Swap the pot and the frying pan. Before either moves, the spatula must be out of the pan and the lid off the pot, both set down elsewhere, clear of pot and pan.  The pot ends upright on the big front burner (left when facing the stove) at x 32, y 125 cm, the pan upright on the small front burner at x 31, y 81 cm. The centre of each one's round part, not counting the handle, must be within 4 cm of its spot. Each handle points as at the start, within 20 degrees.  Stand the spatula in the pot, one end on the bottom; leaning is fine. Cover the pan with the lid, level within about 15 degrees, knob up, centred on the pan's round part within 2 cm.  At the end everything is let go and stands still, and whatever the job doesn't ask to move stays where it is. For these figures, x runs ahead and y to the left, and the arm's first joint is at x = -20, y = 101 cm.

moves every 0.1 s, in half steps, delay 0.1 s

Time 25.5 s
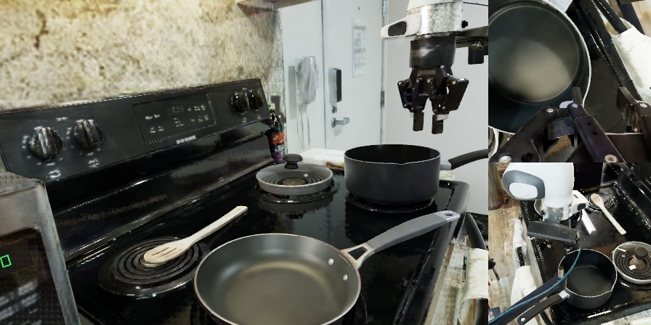C515 R586532414500600500534500406040e640429314

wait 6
R499520503
R501538502
R501574502
R499604503
R499610503
R498604504
R496580505
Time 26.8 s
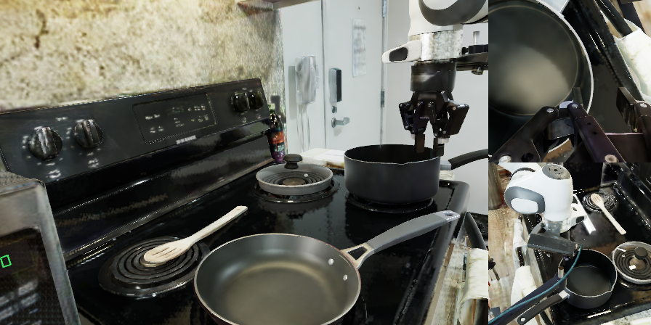C515 R587545413500600499534499406040e639429318

R496558508
R496536508
R496522508
R496512505503500501460
R496508505503500501460
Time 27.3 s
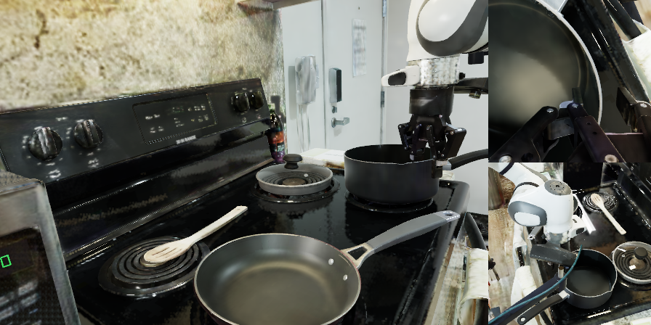C515 R586554413501600499534499406039e636430323

R496506505503500501463
R496506505503500501474
R498506504503500501484
R498506501503500501494
R500506500500500500495
